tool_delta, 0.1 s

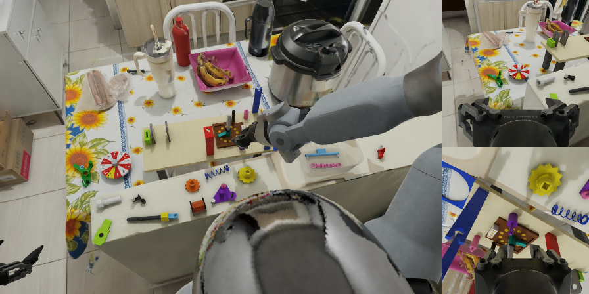R 54 771 518, -35 81 47, -73 8 -68, 39. L -478 724 177, 11 61 79, 99 -2 -13, 102. Camera 1019, 0 85 53, 100 0 0

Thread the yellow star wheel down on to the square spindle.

R516499489489507480501
